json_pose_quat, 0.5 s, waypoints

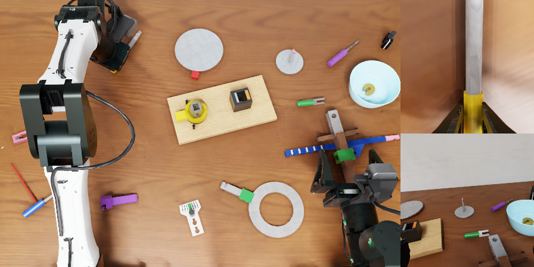R 244 -237 181, 99 5 -9, 5 -99 -10, 93. L 537 250 17, 22 -12 -97, -46 -89 1, 14. Camera 35 35 898, 33 1 -94, 1 -100 0
{"right": {"position": [0.244, -0.237, 0.181], "rotation": [0.051, -0.738, 0.016, -0.673], "gripper": 0.093}, "left": {"position": [0.537, 0.250, 0.017], "rotation": [0.032, 0.964, -0.236, 0.120], "gripper": 0.014}}

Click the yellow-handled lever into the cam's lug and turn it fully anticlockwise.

{"right": {"position": [0.254, -0.189, 0.175], "rotation": [-0.149, -0.702, -0.288, -0.635], "gripper": 0.070}, "left": {"position": [0.528, 0.238, 0.053], "rotation": [0.053, 0.956, -0.260, 0.126], "gripper": 0.000}}
